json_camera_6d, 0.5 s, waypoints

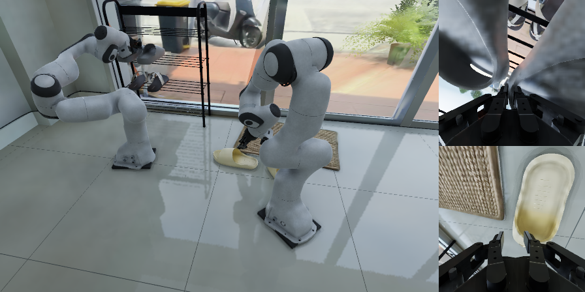R 115 -12 1344, -39 43 81, -31 77 -56, 36. L -491 -604 1524, 26 -16 95, -92 26 29, 8. Camera 894, 0 -81 -59
{"right": {"position": [0.115, -0.012, 1.344], "rotation": [0.869, 0.466, 0.169, -0.305, 0.772, -0.558], "gripper": 0.036}, "left": {"position": [-0.491, -0.604, 1.524], "rotation": [0.297, 0.951, 0.081, -0.919, 0.262, 0.294], "gripper": 0.008}}

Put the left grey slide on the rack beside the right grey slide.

{"right": {"position": [0.115, -0.012, 1.344], "rotation": [0.869, 0.465, 0.167, -0.306, 0.772, -0.558], "gripper": 0.036}, "left": {"position": [-0.489, -0.603, 1.534], "rotation": [0.301, 0.950, 0.081, -0.913, 0.262, 0.314], "gripper": 0.002}}
